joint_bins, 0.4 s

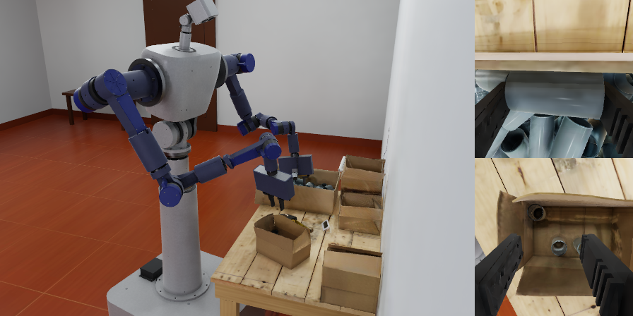R joints -53 100 55 -86 19 100 -37, 435 14 191, 4 27 -96, 98 -18 -1, 35. L joints 72 62 -52 -111 -22 85 36, 354 383 102, 21 -9 -97, -96 -21 -19, 51. Base. Head 17 63. Camera 1066 -1257 893, -50 79 -34, 84 54 0

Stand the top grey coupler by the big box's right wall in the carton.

128 128 128 128 128 128 128 108 128 128 128 125 127 131 128 138 128 128 128 128 128
